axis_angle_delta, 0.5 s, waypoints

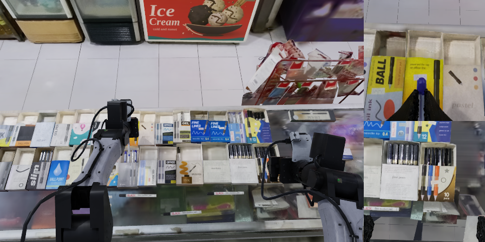R 272 -271 225, 47 2 -88, 0 -100 -2, 94. L 484 223 106, 61 2 -79, 2 -100 -1, 8. Camera 40 48 934, 48 -3 -88, -4 -100 1

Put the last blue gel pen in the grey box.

right position: 0.0 0.0 0.0; rotation: -0.73 0.67 -0.13 0.6; gripper: 9.4
left position: 0.1 -0.3 -1.2; rotation: -0.25 0.92 -0.29 2.4; gripper: 0.0
